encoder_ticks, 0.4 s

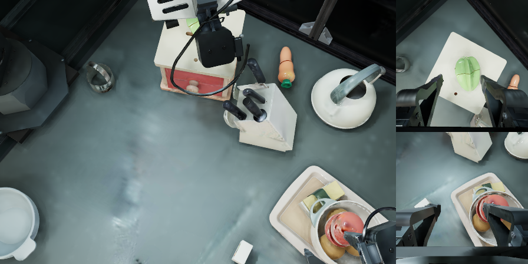R joints 20 -29 60 -55 43 98, 21 -186 125, 37 59 -72, 78 -62 -11, 63. L joints 29 5 5 17 84 68, 237 180 179, 21 20 -96, 74 -67 3, 62. Camera -105 -37 704, 29 18 -94, 52 -85 0
2275,1720,2728,1421,2540,3166,63,2380,2102,2103,2237,3001,2820,62

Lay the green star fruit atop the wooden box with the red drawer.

2275,1720,2728,1421,2540,3166,63,2367,2063,2085,2234,3040,2828,63
